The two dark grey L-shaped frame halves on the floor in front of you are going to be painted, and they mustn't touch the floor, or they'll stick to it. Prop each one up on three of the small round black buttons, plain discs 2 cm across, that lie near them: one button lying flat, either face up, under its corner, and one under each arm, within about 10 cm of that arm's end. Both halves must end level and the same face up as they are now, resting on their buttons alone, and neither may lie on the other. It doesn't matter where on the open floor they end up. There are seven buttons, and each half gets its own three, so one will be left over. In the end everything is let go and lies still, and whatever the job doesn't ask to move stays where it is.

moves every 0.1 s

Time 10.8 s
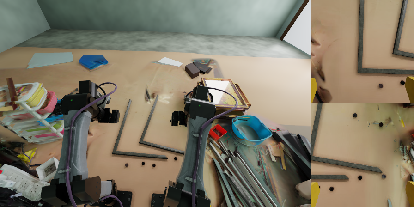C546 R542627340502588547600502492094 L443627346502589546600499497093

R504511497497499500460 L507509496498502500460
R509521495495498500460 L514517492496503500460
R517541490490497500463 L527533485492506501463
R522552488488495500483 L536539478491507501482
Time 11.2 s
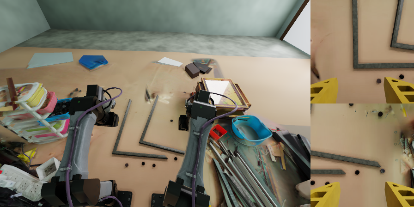C546 R546636337502592538600502492042 L449636343505593537600499490042

R525560487486493499491 L542544474490507502491
R526562487486491499500 L542547474490506502500
R528565489486490499500 L542549475490506503500
R530569488485490498500 L541551476490505503500
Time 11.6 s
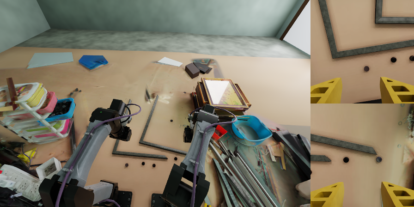C546 R553658330497598520600504497038 L464654333506597522597499476037

R531570488485490497500 L541551476490505503500
R532570488485490496500 L541551477490504503500
R529567490487492495500 L541553478490504503500
R526565491490493495500 L541556479489503504500
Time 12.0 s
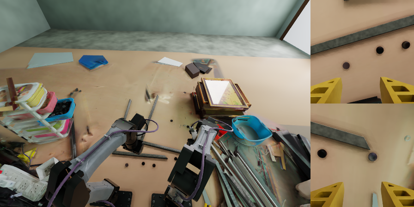C546 R561681326496600504600504503038 L479671323503600508593500464037

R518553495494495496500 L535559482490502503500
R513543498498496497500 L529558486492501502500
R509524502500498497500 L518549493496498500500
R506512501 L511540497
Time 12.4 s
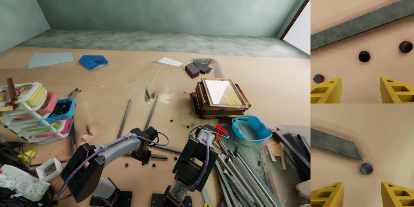C546 R564693326498600501600502507038 L486689319499600500592501460037

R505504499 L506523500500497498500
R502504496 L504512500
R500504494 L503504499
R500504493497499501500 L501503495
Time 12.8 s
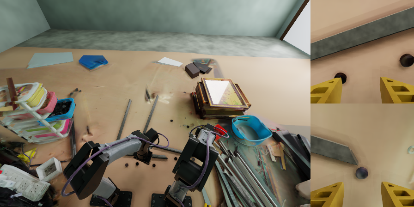C546 R565693327500600503600500507038 L488693320501600503592500462037

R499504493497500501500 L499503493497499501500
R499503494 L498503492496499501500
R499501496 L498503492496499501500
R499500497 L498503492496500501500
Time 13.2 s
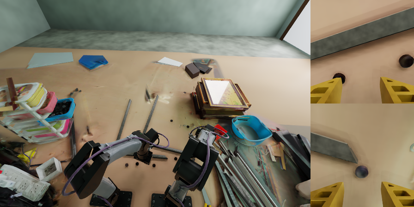C546 R565694326499600501600500507038 L488693320501600502593500463037

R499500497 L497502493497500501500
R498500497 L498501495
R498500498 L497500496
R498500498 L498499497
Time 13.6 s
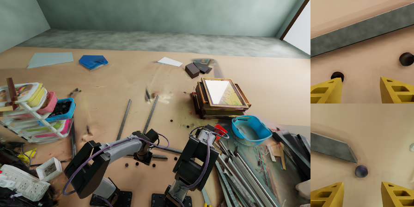C546 R565694325499600501600500507038 L488694319501600501593499463037

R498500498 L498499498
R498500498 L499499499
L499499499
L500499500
